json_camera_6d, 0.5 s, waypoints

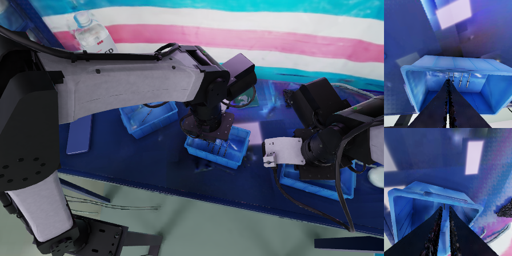R 252 77 520, 13 32 94, 3 -95 32, 15. L 47 25 568, 12 45 89, 94 25 -25, 3. Camera 550, -11 -46 -88
{"right": {"position": [0.252, 0.077, 0.520], "rotation": [-0.991, 0.018, 0.135, 0.026, -0.947, 0.320], "gripper": 0.015}, "left": {"position": [0.047, 0.025, 0.568], "rotation": [0.331, -0.860, 0.388, 0.936, 0.246, -0.253], "gripper": 0.003}}

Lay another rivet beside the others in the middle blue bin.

{"right": {"position": [0.251, 0.083, 0.528], "rotation": [-0.991, 0.018, 0.131, 0.027, -0.941, 0.337], "gripper": 0.016}, "left": {"position": [0.040, 0.036, 0.579], "rotation": [0.334, -0.848, 0.412, 0.938, 0.255, -0.236], "gripper": 0.000}}
